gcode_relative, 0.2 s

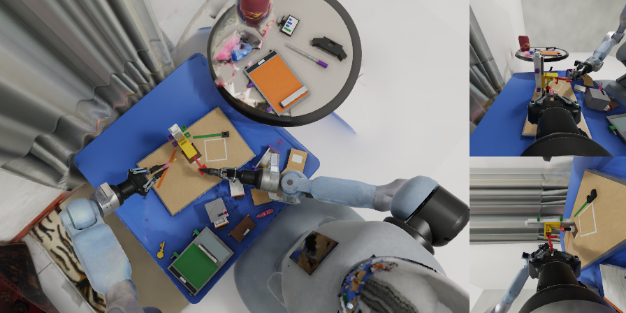R 435 18 115, 82 57 -1, -1 0 -100, 7. L 530 94 119, -15 -86 -50, -99 16 2, 11. Camera 267 52 1304, 10 -11 -99, -73 -69 0

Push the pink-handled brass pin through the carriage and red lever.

T1 G91 G1 X0.0 Y0.0 Z0.0 A0.0 B0.0 C0.0 S0.0
T2 G91 G1 X-1.2 Y-10.0 Z1.4 A0.0 B0.0 C0.0 S0.0
